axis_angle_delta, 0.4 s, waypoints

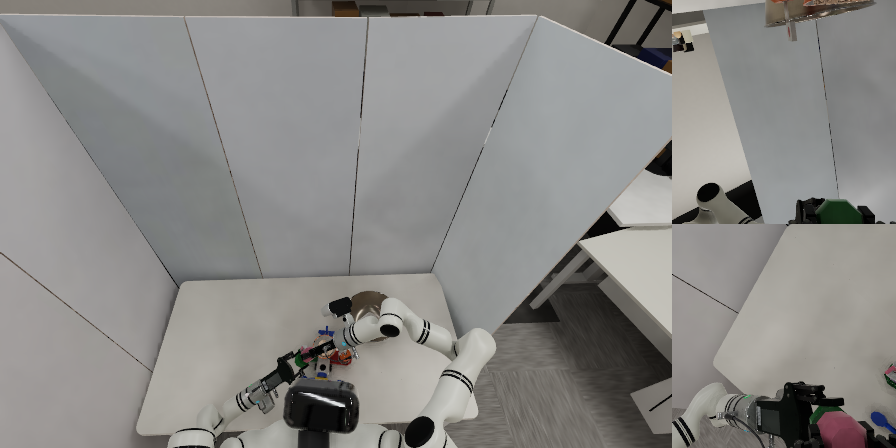R 274 17 302, 3 66 -75, 52 -65 -55, 36. L 269 48 257, 43 -84 34, 84 51 21, 39. Camera -84 -34 1295, 66 -4 -75, -4 -100 1

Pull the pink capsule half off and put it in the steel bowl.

right position: 0.4 -2.0 2.7; rotation: -0.78 0.15 -0.61 0.1; gripper: 1.9
left position: 0.0 0.0 0.0; rotation: 0.92 0.02 0.40 0.1; gripper: 2.2
